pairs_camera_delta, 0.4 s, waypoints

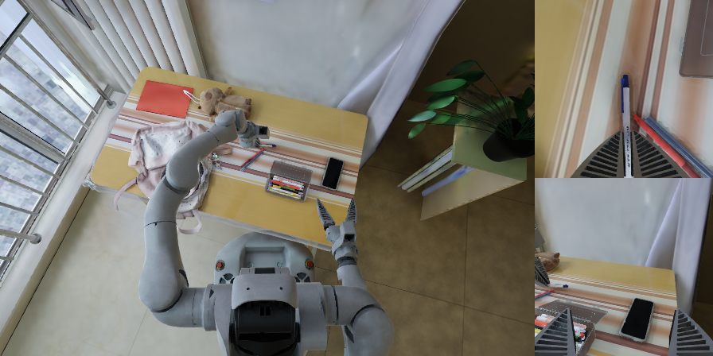R 255 89 1115, -1 -75 66, 100 -1 0, 119. L -45 -156 1373, 23 16 96, -5 99 -15, 8. Camera 1277, 1 -33 -94

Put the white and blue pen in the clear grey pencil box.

L: position x=-1 y=-15 z=-38 rotation rx=+0.0 ry=+0.2 rz=-0.1 grip=-8
